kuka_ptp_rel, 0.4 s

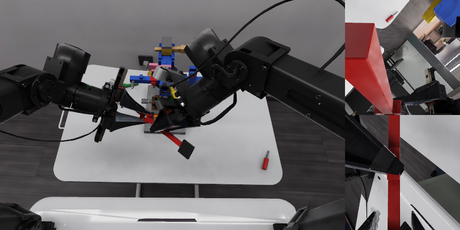R joints 41 93 80 -55 -39 23, 206 15 266, -22 67 -71, 33 -63 -70, 31. L joints -21 80 55 -33 57 -76, 241 52 253, -5 -89 -46, 65 -38 66, 21. Camera 0 -1 700, 48 -2 -88, 1 -100 3

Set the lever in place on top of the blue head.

R: PTP_REL {A1 -3.33, A2 -1.01, A3 4.15, A4 -7.67, A5 -1.18, A6 -4.01}
R: GRIP(31.6)
L: PTP_REL {A1 -0.13, A2 0.00, A3 0.00, A4 0.00, A5 0.00, A6 0.00}
L: GRIP(0.0)
